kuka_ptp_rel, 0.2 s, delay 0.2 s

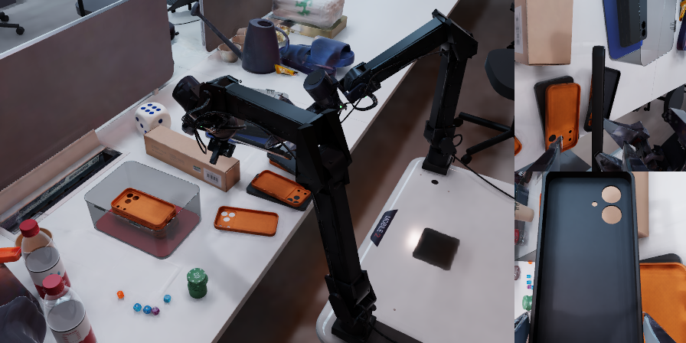R joints 43 92 60 -4 1 58, 338 20 143, 56 56 -61, -2 -73 -68, 81. L joints -12 107 104 -62 38 -26, 400 105 208, 15 -68 -72, 4 -72 69, 46. Camera -120 866 853, 40 -66 -63, -85 -52 0

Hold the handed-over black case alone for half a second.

R: PTP_REL {A1 0.00, A2 0.02, A3 -0.01, A4 0.07, A5 -0.11, A6 -0.01}
R: GRIP(67.9)
L: PTP_REL {A1 -0.08, A2 -0.03, A3 -0.08, A4 0.10, A5 -0.03, A6 -0.08}
L: GRIP(45.3)
